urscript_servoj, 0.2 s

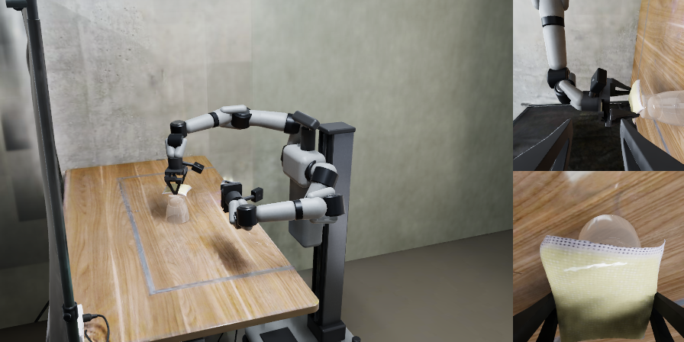R joints -100 20 -86 -47 16 -47 -83, 553 -90 130, -1 -1 -100, 44 90 -1, 69. L joints 56 125 78 -96 10 -78 16, 428 150 208, 0 -100 7, -1 -7 -100, 40. Torso joints 515. Base. Camera 888 1672 849, -33 -88 -34, -93 36 0
servoj([-1.7476, 0.3451, -1.4963, -0.8264, 0.2744, -0.8201, -1.4490]) # right
rq_move(59) # right
servoj([0.9696, 2.1774, 1.3643, -1.6746, 0.1805, -1.3624, 0.2808]) # left
rq_move(142) # left
set_torso([0.515])
set_base([0.000, 0.000, 0.0000])

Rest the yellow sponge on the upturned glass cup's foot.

servoj([-1.7476, 0.3323, -1.4963, -0.8193, 0.2730, -0.8201, -1.4414]) # right
rq_move(74) # right
rq_move(140) # left
set_base([0.000, 0.000, -0.0001])
